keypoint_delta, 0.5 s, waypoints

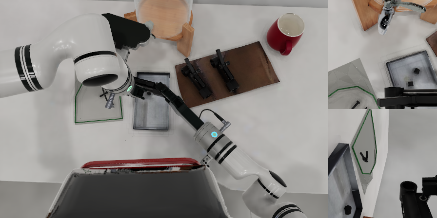R -3 676 255, -66 10 74, -16 -99 0, 30. L -81 663 245, 4 98 20, 95 3 -32, 7. Camera 796, 0 96 29, 100 0 0

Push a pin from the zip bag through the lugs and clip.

R500500500496471501505530501 L503500507493501502506501497
